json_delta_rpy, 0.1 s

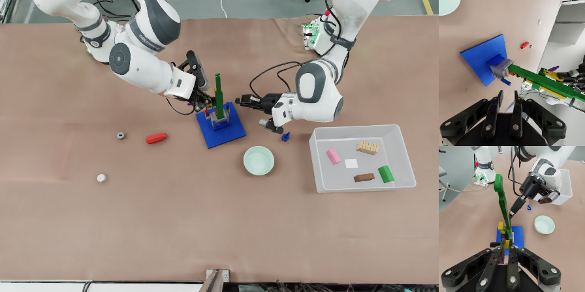R 419 -22 251, -18 49 -85, 94 35 0, 10. L 374 97 160, -37 -78 -50, 14 -58 80, 28. Camera 871 50 1022, -35 -4 -94, 0 100 -4

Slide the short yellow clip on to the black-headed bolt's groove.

{"right": {"position": {"x": 0.2, "y": -0.1, "z": -1.9}, "grip": 0.00}}
